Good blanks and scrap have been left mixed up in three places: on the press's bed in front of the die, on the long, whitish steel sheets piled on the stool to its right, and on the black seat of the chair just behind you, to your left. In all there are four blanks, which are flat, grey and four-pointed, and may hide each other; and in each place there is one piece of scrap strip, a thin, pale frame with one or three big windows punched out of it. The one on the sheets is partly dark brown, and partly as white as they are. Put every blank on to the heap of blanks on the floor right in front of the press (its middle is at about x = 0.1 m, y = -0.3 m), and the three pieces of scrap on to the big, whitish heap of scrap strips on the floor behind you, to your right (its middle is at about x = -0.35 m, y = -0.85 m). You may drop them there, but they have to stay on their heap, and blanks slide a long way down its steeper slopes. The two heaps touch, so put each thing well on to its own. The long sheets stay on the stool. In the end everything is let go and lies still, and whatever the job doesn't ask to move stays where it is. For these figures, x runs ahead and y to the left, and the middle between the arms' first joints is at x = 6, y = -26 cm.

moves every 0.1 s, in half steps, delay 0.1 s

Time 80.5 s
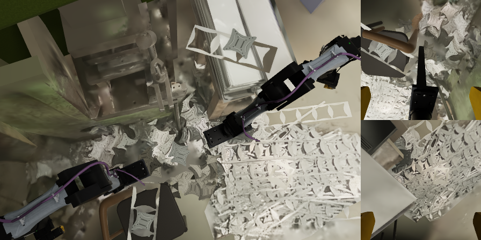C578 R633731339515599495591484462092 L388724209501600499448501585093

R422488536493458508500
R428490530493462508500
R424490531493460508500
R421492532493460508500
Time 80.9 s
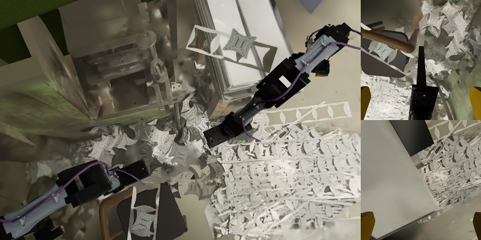C578 R625731347515599496597485479092 L388724209501600499448501585093

R428492526493464506500
R423492528493462506500
R420492529492460505500
R427492521492464505500
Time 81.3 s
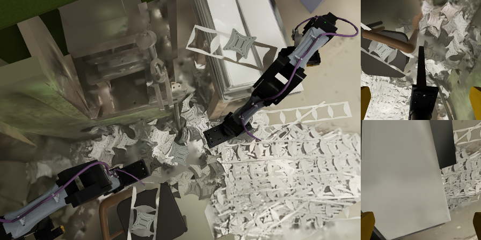C578 R617730356514599497599486497092 L388724209501600499448501585093

R425492522492460505500
R424494524492460505500
R434494520493464506500
R429496524493460506500
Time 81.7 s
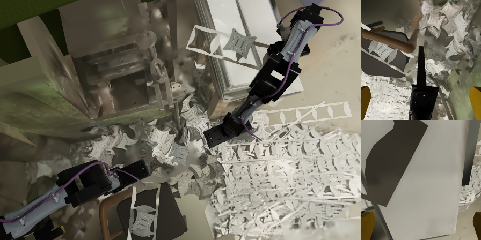C578 R605730364514599498597487520092 L388724209501600499448501585093

R427496528493458506500
R435496524493464506500
R429500528492460505500
R428504530491458507500
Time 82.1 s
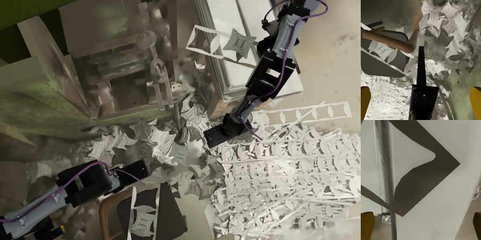C578 R596730370514599500592487538092 L388724209501600499448501585093

R436510522489464506500
R430514524489460506500
R428516526489458506500
R436514520489464506500
